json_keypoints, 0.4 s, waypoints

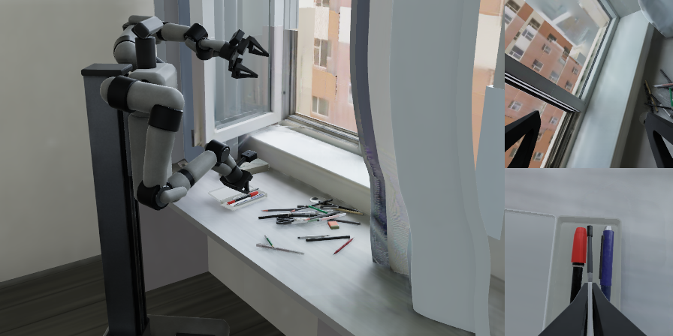R 271 141 40, 37 50 -78, 79 -62 -2, 3. L 316 175 474, 93 -14 -34, -34 -70 -63, 89. Camera 469 -1758 822, -9 94 -34, 100 9 0
{"right": {"points": [226.7, 81.1, 134.1, 262.2, 148.1, 40.4, 280.7, 133.6, 40.0]}, "left": {"points": [204.4, 191.8, 515.8, 297.2, 136.7, 440.3, 334.2, 213.0, 508.6]}}

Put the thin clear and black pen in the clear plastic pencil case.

{"right": {"points": [227.9, 77.9, 113.1, 264.9, 142.9, 18.8, 280.7, 130.6, 18.6]}, "left": {"points": [203.9, 190.7, 515.0, 297.7, 136.4, 440.1, 333.6, 213.2, 508.3]}}
